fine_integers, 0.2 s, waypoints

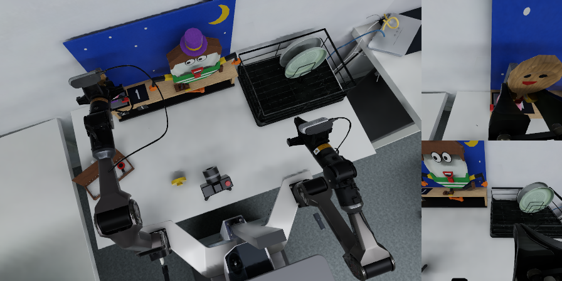R 218 -291 268, 88 1 -47, 1 -100 1, 0. L 534 283 307, 86 1 -51, 1 -100 0, 41. Camera 23 72 1080, 26 -8 -96, -32 -95 0
21819,-29147,26808,26873,319,16175,0,53438,28340,30691,-27298,-93,-15459,4104

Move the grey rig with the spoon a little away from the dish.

21815,-29148,26815,26864,319,16192,0,53372,28351,30651,-27261,-69,-15559,0
